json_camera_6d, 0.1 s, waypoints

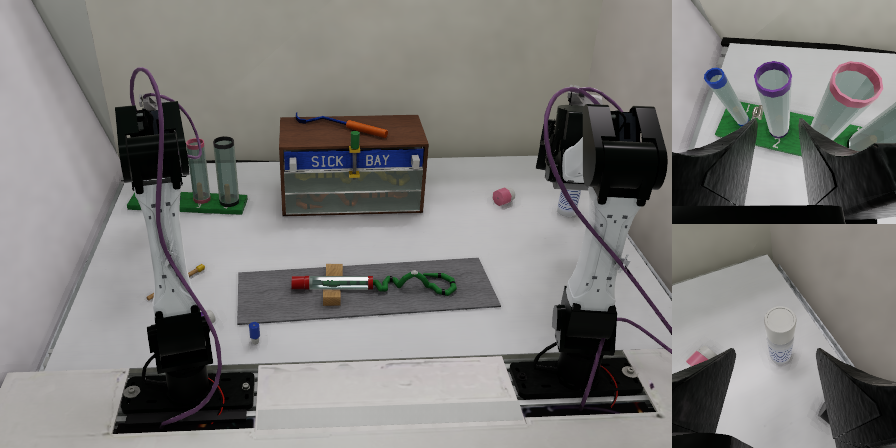R 483 -131 1399, 41 -31 86, 91 22 -36, 76. L -359 -132 1458, -15 -35 92, 99 -8 13, 38. Camera 822, 0 -84 -55
{"right": {"position": [0.483, -0.131, 1.399], "rotation": [0.075, -0.926, -0.369, 0.909, 0.216, -0.357], "gripper": 0.076}, "left": {"position": [-0.359, -0.132, 1.458], "rotation": [-0.023, -0.932, -0.362, 0.988, -0.076, 0.132], "gripper": 0.038}}

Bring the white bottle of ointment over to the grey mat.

{"right": {"position": [0.486, -0.139, 1.400], "rotation": [0.080, -0.918, -0.388, 0.902, 0.232, -0.363], "gripper": 0.077}, "left": {"position": [-0.359, -0.131, 1.460], "rotation": [-0.026, -0.928, -0.371, 0.989, -0.077, 0.124], "gripper": 0.038}}
